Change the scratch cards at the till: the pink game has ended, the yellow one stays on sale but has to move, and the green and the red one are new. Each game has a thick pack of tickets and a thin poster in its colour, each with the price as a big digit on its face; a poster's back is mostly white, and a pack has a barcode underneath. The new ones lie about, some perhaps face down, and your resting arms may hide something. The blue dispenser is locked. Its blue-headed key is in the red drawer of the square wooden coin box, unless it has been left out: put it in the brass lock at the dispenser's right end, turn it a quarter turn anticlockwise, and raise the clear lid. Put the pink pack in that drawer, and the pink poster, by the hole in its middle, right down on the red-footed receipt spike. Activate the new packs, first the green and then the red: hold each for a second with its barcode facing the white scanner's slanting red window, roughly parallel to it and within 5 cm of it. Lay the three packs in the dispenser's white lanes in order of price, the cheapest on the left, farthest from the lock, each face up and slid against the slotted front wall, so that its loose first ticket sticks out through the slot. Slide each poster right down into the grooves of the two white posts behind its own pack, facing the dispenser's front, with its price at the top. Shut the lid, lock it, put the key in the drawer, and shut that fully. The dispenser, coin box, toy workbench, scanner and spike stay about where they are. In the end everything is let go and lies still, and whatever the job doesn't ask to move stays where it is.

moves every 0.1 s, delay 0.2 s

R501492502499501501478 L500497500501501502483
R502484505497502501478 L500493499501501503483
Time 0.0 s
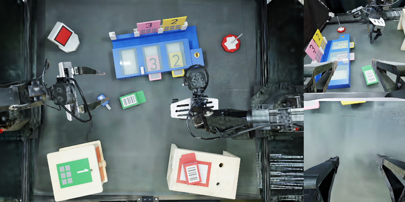C587 R535699262484594529599514509063 L475662270588544517489485598063

R503470509495503503488 L500487499503502505490
R503460513494504504500 L501479500505503506500
R501456513494504505500 L500477500506503508500
R500455512493504505500 L500477500506504509500
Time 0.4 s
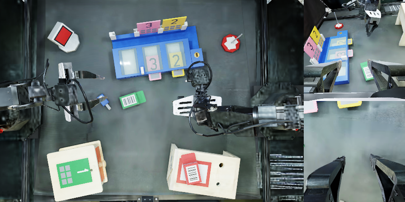C587 R538691265484596524599515505042 L473661269584552515494482598047

R499454512493504505500 L500478499506505509500
R500453513493504505500 L500477499506505509500
R499464509495503505500 L501480499504503506500
R499464510495503505500 L501483498504504507500
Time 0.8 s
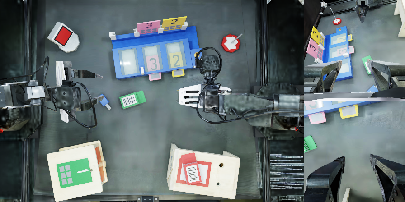C587 R539678269483597517598518498042 L472656269577562514502476597047

R499460510494503505500 L500485499504504508500
R500453513494503505500 L500484499505505509500
R499463510496502504500 L501486499504504506500
R500463510495503505500 L501488498504505507500
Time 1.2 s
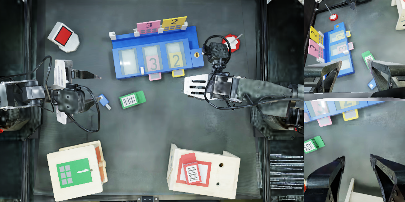C587 R540667272480597510598521492042 L471654268570570513510473596047

R500459510494503505500 L500489499505505509500
R501456513494503505500 L500489499505506510500
R501460512495503505500 L499492497505507513500
R500465509496502505500 L498495497506509515500
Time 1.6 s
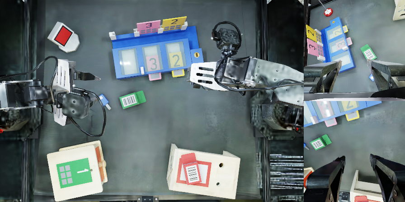C587 R541657275478597505597522487042 L471653267562577512519470594047

R499477505504480503500 L498499497506510516500
R498485503511458502500 L498503497506510517500
R497490501514446501500 L498508497506510517500
R497491501515443501500 L497511496506511516500
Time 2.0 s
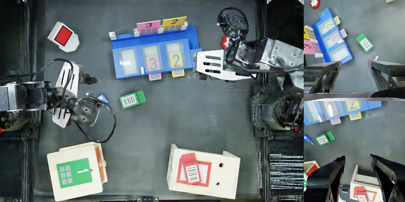C587 R542651277476597502596523518042 L469655266543590511538471588047

R496492501515443500500 L497516497505511516500
R496493501515444500500 L498520497505511517500
R496495500515444500500 L498525497505511517500
R495494500515444501500 L498528496504511517500
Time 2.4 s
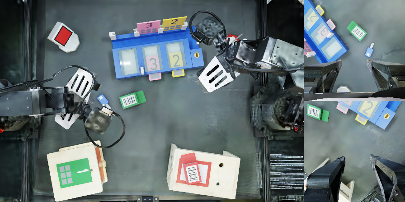C587 R542650277476597502558513580042 L467664264523597512556477579047

R495494499515445501500 L498531497503511516500
R495494499514447501500 L498534498503510515500
R495494498510463501500 L500524499503507510500
R495494498509465501500 L498525498502507510500
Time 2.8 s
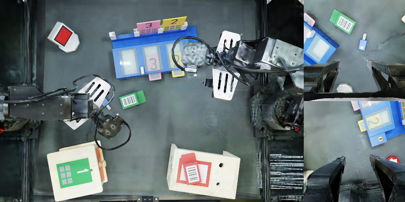C587 R542650278476597502496497600042 L466676263504599514570487571047

R496494498510464501500 L497528498502507510500
R496494498509464501500 L497529498501507510500
R496495497506477502500 L498518499501505506500
R496495497502490502500 L499515500501503504500
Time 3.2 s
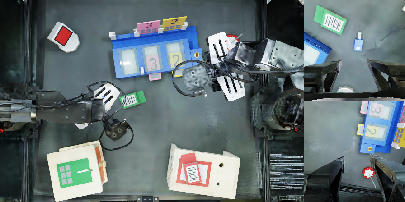C587 R542650278477597502458488590042 L465686262494599515576495565047

R496494497501497502500 L499514500501502503500
R497495497 L498514500500502503500
R497495497 L498511500
R497495497 L499509500500502501500
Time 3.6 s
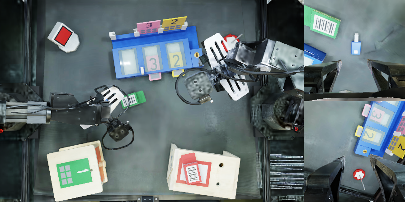C587 R542650278476597503452486586042 L465692262489598516578499563047

R497495498 L499507500500502501500
R498496499 L499504500
R499497499 L500502501
R499498500 L499503501
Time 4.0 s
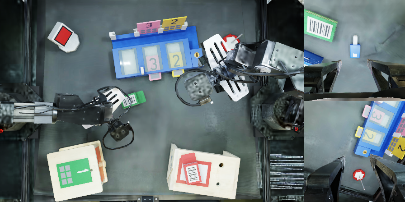C587 R541649277475597503451485586042 L465696262488598516579500562047

L499503501
L499503501
L499501501
hold
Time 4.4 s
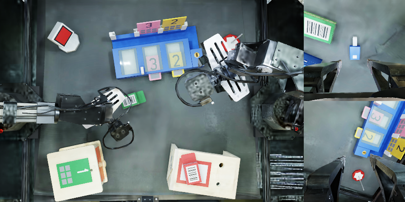C587 R541648277475597503451485586042 L465697262488598516579500561047

L500498501
L500497501
L500498500
L500498500
L500498500
L500497500
L501497500
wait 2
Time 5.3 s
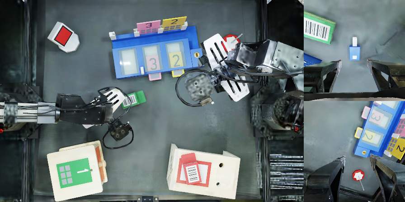C587 R541648277475597503451485586042 L465697262488598516579500561047

hold
L501502499501500501500
L501505499
L501508498
L502510499
L502511498
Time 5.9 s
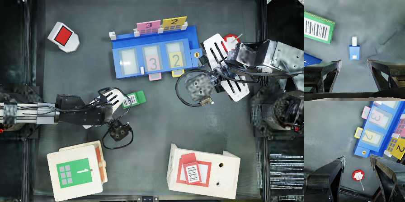C587 R541648277475597503451485586042 L465698262488598517579500561047

L501510499
L500511499
L499512499
L499512499
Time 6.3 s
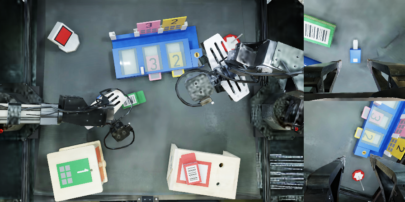C587 R541648277475597503451485586042 L466700261488598517579499561047

L498512500
L498513500
L498512500
L497512500
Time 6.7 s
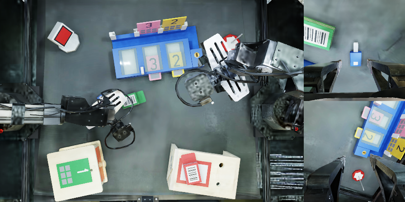C587 R541648277475597503451485586042 L466703261488598517579499561047

L497513500
L498512500
L498512500
L497513500
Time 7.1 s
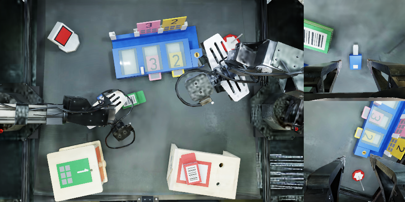C587 R541649277475597503451485586042 L466705261488598517579499561047

L497511500
L497510500
L497509500
L498508500
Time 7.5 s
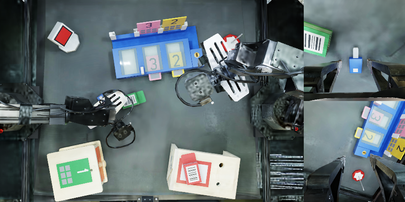C587 R541649277475597503451485586042 L466708261488598517579499561047

L498506500
L498505500
L500500500500500500500
hold
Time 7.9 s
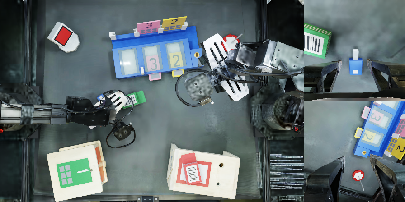C587 R541649277475597503451485586042 L466708261488598517579499561047

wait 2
L500501500500500500467
L500501500500500500467
L500500500500500500480
L500500500500500500490
L500500500500500500490
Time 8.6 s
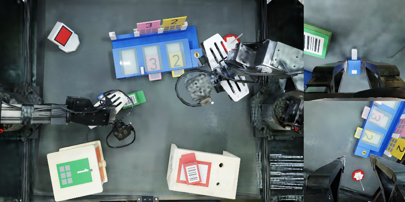C587 R541649277475597503451485586042 L466708261488598517579499561025

L500500500500500500490
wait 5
R496514498 L500495500
R491527497499499501500 L500489500
R494525496 L502478500501501500490
R498514497 L506469501503503499490
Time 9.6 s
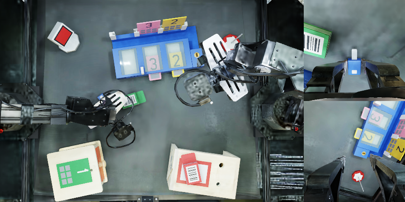C587 R539653277474596502451484586042 L465707261487598517579499561025

R500506497 L515469502507507498490
R501504498 L520474504510511498490
R501504498 L526480505513514498490
R501504498 L528484506515515497490
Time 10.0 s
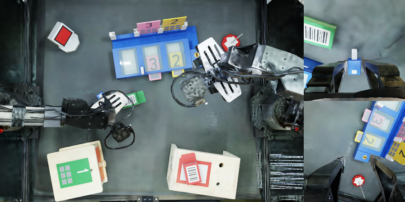C587 R539654277473596502451485586042 L468699262489596525583495555025

R501502498 L529487506516516498490
L529488506517517498490
L530489507517516498490
L529489507517516498490
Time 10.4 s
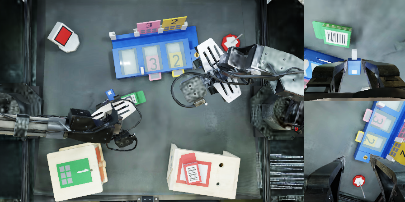C587 R539655276474596502450485586042 L478693265499589545593484534025

L530488507517516498490
L530488506517516498490
L530487506517516498490
L530487506517517498490
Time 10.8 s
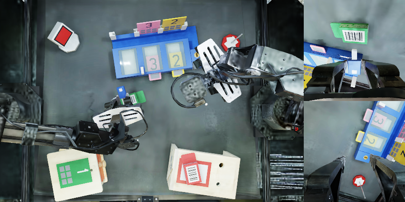C587 R539655276474597501450485586042 L487690267511578561597478512025

L530487506517517498490
L530487506517517498490
L530487506517516498490
L530487505517516498490
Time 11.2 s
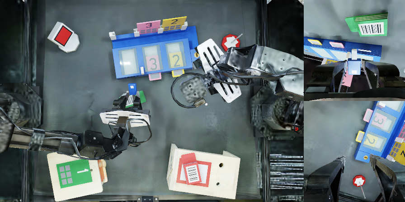C587 R539655276474597501450485586042 L496686269525565572596476488025

L530487505517517498490
L530486505517517498490
L529488505517517498490
L527489506517516498490
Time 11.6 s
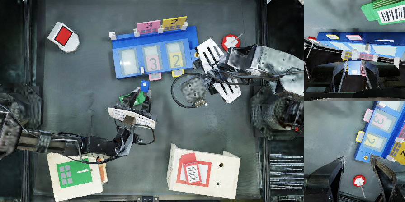C587 R539655276474597501450485586042 L505682271539551576592478467025

L527489507518516498490
L526489509518515498490
L526489511518515499490
L526489510517515499490
